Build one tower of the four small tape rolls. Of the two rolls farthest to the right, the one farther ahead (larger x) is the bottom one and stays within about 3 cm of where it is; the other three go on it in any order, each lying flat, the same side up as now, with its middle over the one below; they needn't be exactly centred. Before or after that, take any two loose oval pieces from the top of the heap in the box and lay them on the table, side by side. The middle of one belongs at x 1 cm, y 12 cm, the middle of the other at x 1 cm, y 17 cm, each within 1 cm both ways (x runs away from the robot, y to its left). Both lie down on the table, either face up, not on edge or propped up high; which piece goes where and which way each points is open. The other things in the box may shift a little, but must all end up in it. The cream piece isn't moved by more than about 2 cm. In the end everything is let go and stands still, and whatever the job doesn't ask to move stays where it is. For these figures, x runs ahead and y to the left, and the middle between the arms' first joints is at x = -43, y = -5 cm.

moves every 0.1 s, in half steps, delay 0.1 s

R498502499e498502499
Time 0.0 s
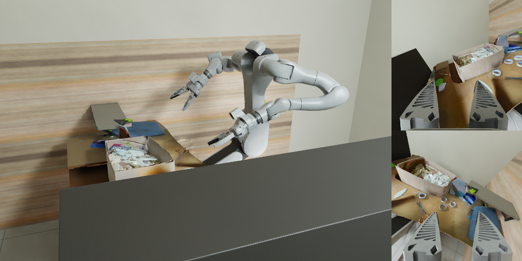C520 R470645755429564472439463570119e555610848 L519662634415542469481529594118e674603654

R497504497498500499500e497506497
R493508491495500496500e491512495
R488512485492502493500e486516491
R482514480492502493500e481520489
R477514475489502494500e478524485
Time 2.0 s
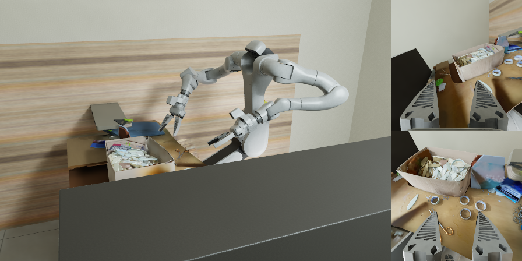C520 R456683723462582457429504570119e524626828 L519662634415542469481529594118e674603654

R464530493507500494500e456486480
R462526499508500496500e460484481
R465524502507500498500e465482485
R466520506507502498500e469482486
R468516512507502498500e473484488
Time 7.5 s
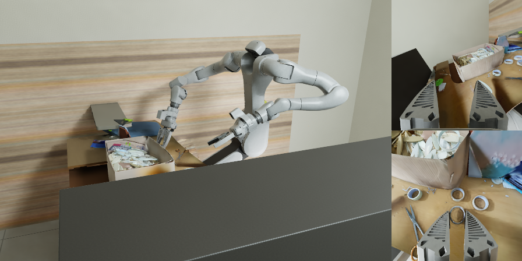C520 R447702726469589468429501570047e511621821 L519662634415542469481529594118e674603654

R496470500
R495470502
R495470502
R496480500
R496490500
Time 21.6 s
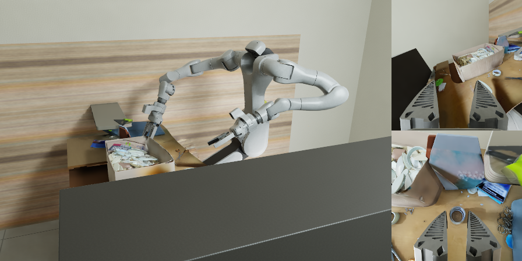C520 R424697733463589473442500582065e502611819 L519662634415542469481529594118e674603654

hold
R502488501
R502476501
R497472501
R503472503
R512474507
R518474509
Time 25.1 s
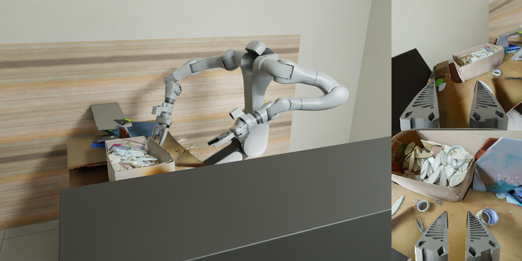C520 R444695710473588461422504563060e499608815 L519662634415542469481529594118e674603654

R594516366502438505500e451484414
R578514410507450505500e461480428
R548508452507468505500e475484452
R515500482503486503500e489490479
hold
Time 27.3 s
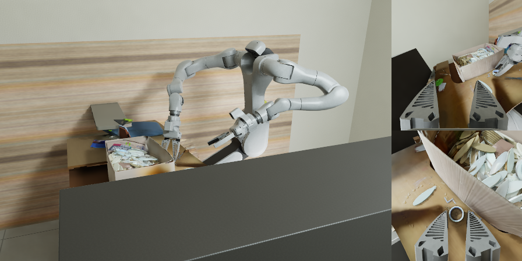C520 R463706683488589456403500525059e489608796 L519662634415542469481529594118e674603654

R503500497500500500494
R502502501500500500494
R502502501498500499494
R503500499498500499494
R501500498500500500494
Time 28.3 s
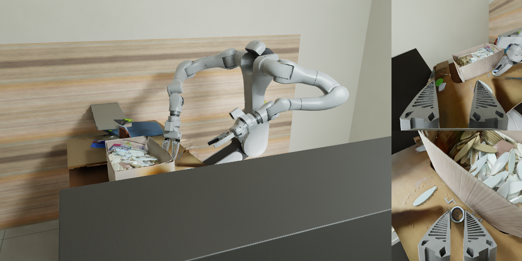C520 R463706683488589456403500525041e489608796 L519662634415542469481529594118e674603654

R500500500500500500507
R500488500
R500476500
R496478499
R496474499
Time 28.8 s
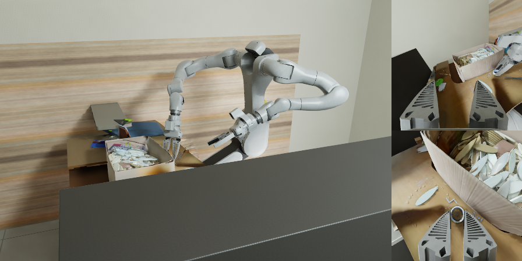C520 R464704683489589456403501525041e489608796 L519662634415542469481529594118e674603654

R502470501
R501464503
R501464503
R499472502
R504474501
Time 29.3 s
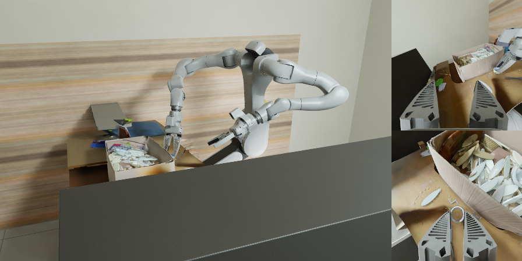C520 R465698684489589456403501525041e489605797 L519662634415542469481529594118e674603654

R509472503
R511470506
R511470506
R505478504
R505480504
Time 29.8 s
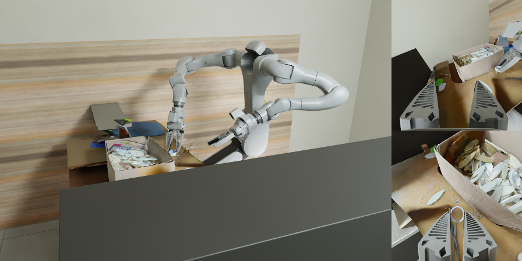C520 R469693685489589456403501525041e489603799 L519662634415542469481529594118e674603654

R509476503
R504482501
R496490500
R494494500
R496494499
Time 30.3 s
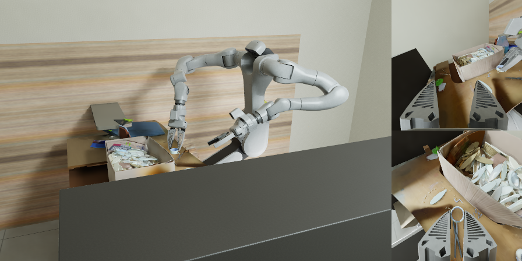C520 R471691686489589456403501525041e489602800 L519662634415542469481529594118e674603654

R496492499
R494492498
R496496499
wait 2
R468500522500512500500e501492513
R394502580503540499500e511474547
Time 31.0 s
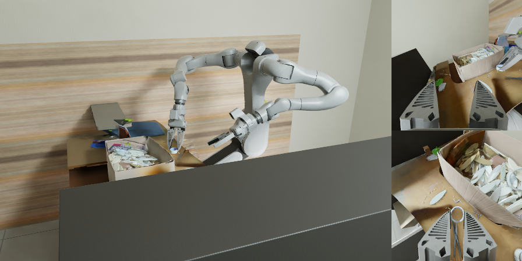C520 R469690686488589456403500526041e489601801 L519662634415542469481529594118e674603654

R313502655502572501500e525454582
R273488710500590504500e542448601
R353480638499558504500e530468564
R381476631496552505500e530474552
R411488619497546501500e528480545
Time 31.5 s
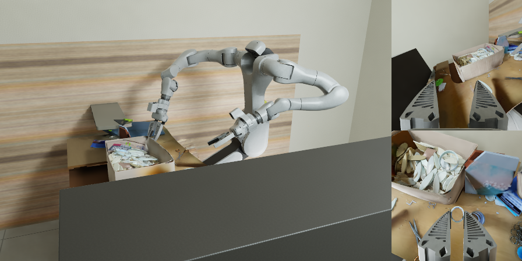C520 R433690721469590469430500571041e495593816 L519662634415542469481529594118e674603654

R436486574499528504500e518488526
R480494518497508501500
R499504502
R502504501
R502504501
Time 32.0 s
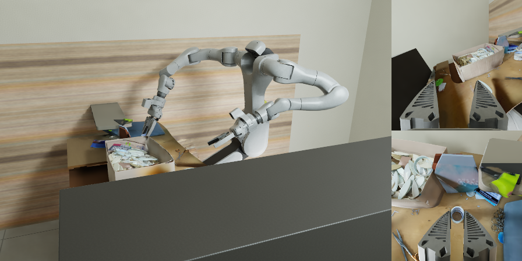C520 R424687733463589474442500581041e498591821 L519662634415542469481529594118e674603654

R502504501
hold
hold
hold
R500510500
R500520500
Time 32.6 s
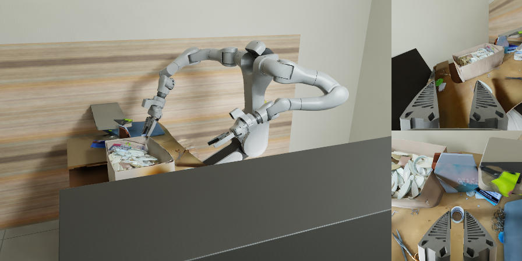C520 R424688733463589473442500582041e498591822 L519662634415542469481529594118e674603654

R499522502
R502520501
R502516501
R501514503
R499508502
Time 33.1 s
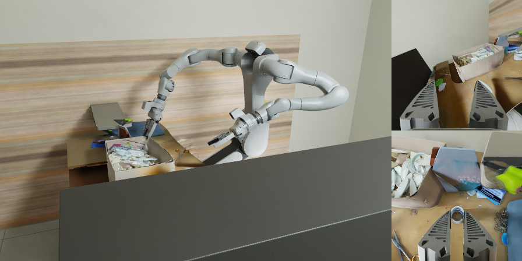C520 R424691733463589473442501582041e498592821 L519662634415542469481529594118e674603654

R499506502
R499504502502500501519
R501504503502500501519
R501504503502500501512
R501504503
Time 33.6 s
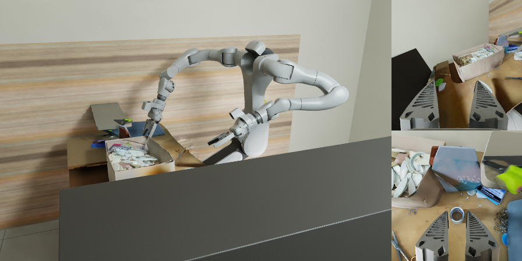C520 R424692733463589474442500582057e498592821 L519662634415542469481529594118e674603654

hold
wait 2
R500490500
R500478500
R501468498
R498464499
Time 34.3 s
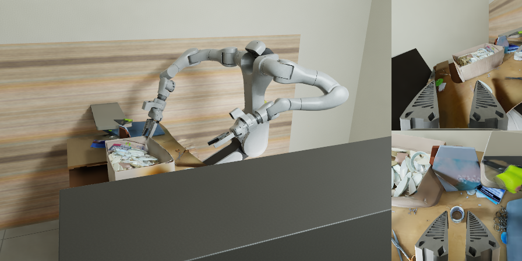C520 R424691733463589474442500582058e498592821 L519662634415542469481529594118e674603654

R496460499
R496470499
R496472499
R499470497
R497476497
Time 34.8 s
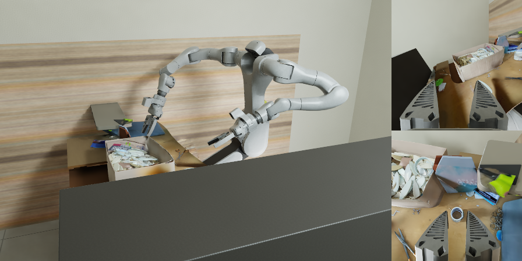C520 R424685733463589474442500582058e498590822 L519662634415542469481529594118e674603654

R496486499
R498492499
R498492499
R499492497
R499492497
R499494497
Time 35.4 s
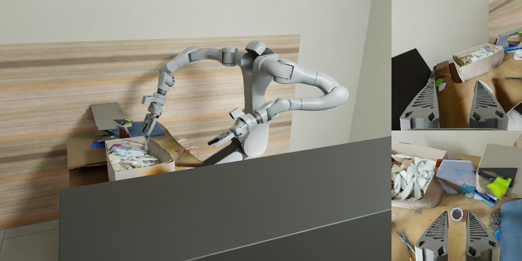C520 R424683733463589474442500582058e498589822 L519662634415542469481529594118e674603654

hold
hold
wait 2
R511498506e507500509
R536492518e524498528
R566482529e543496546
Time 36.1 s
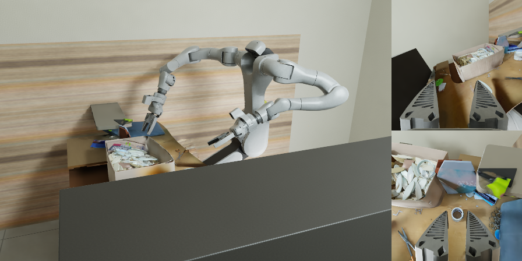C520 R426682734463589474442500582058e499589823 L519662634415542469481529594118e674603654

R583478535e556496555
R582480532e556498551
R556486521e541500534
R524494509e518502515
R506500502
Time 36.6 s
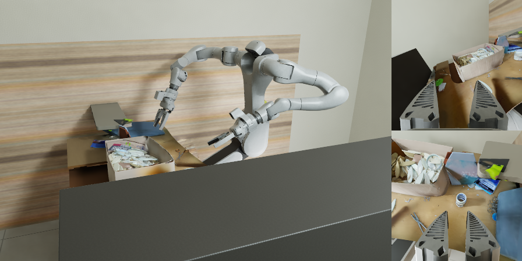C520 R442677740463589474442499581058e509588833 L519662634415542469481529594118e674603654

hold
hold
hold
hold
hold
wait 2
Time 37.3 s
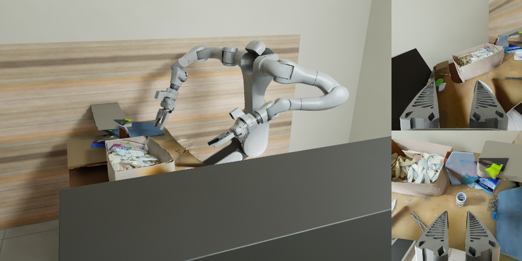C520 R443677740463589474442500582058e510589834 L519662634415542469481529594118e673604653

L485500501500502496500
L471502502499506491500
L445498503497510486491
L428496503496512482491
L439484499493510489500
L434478495493510491491
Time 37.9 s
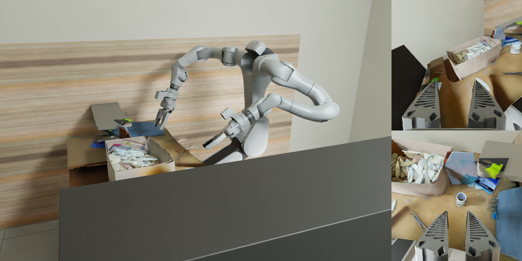C520 R443677740463589474442500582058e510589834 L510664635419553474491532594109e660620644

L428494505495514483491
L419484495494514483500e330492350
L419482483490510481492e324430335
L416490484490512475491e309388331
L408490477488514470495e291360338
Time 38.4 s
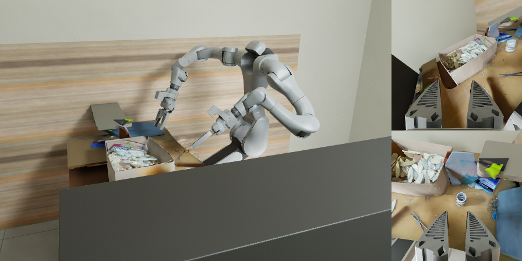C520 R443677740463589474442500582058e510589834 L496666640423561483505532595093e631628625

L398480460485512467491e280318346
L389472442483510466491e280306374
L391464419479506469500e302324414
L388460416481504472491e316356451
L381456428484506473491e324366473
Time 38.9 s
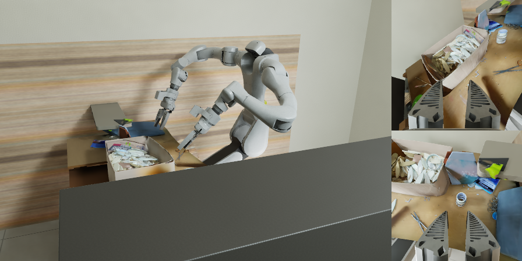C520 R443677740463589474442500582058e510589834 L481670645435576491525532591078e596608604

L385454447486508475496e341366490
L383452465489512479491e350354507
L383454476491514479491e361350523
L385450477491512484495e377360538
L391448483490512486491e388374555
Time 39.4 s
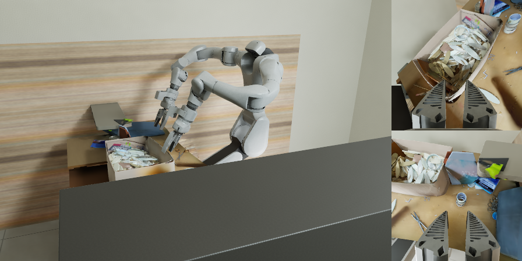C520 R443677740463589474442500582058e510589834 L462672640454588491541530586061e564583605

L398454494492514486491
L413470504495514485500
L424492508497514480492e407418602
L424500510497514480492e407422625
L421480507496512488495
